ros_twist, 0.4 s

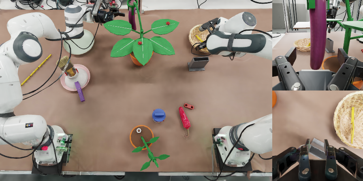R 519 -362 183, 27 20 -94, 53 -85 -3, 35. L 678 108 238, -17 -99 0, -99 17 0, 75. Camera -84 17 1053, 35 1 -94, 0 -100 -1

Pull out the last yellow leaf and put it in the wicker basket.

right_twist: {linear: {x: -0.064, y: 0.092, z: 0.004}, angular: {x: -0.32, y: -0.21, z: 0.21}}
right_gripper: {position: 0.034}
left_twist: {linear: {x: 0.000, y: 0.001, z: -0.001}, angular: {x: 0.00, y: 0.00, z: 0.00}}
left_gripper: {position: 0.075}
